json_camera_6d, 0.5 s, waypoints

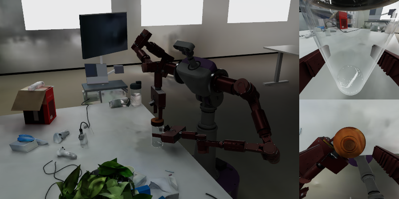R 50 90 1718, 0 94 34, -27 -33 90, 92. L 51 207 1761, -83 -2 56, 54 -29 79, 76. Base. Camera 888, 0 -94 -34
{"right": {"position": [0.050, 0.090, 1.718], "rotation": [-0.964, 0.090, -0.251, -0.267, -0.332, 0.905], "gripper": 0.092}, "left": {"position": [0.051, 0.207, 1.761], "rotation": [-0.151, -0.956, -0.251, 0.537, -0.292, 0.791], "gripper": 0.076}, "base": [0.000, 0.000, 0.000]}

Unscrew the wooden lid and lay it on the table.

{"right": {"position": [0.046, 0.127, 1.736], "rotation": [-0.964, 0.086, -0.253, -0.267, -0.337, 0.903], "gripper": 0.092}, "left": {"position": [0.051, 0.207, 1.761], "rotation": [-0.151, -0.956, -0.252, 0.537, -0.293, 0.791], "gripper": 0.060}, "base": [0.000, 0.000, 0.000]}
